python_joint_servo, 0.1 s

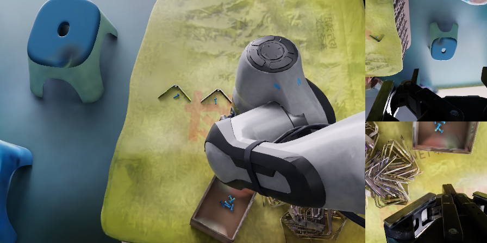R joints 39 4 -13 -142 -2 146 45, 425 -101 92, 0 -2 -100, 30 96 -2, 2. L joints 4 -63 7 -158 2 125 8, 349 361 394, 48 -1 -88, 1 100 -1, 88. Camera 70 3 950, 43 3 -90, 7 -100 0
right.servo_j([0.689, 0.068, -0.235, -2.483, -0.027, 2.551, 0.778])
right.gripper.move(0.002)
left.servo_j([0.069, -1.094, 0.126, -2.760, 0.029, 2.175, 0.144])
left.gripper.move(0.088)

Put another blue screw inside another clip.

right.servo_j([0.587, 0.262, -0.243, -2.235, 0.069, 2.489, 0.495])
right.gripper.move(0.000)
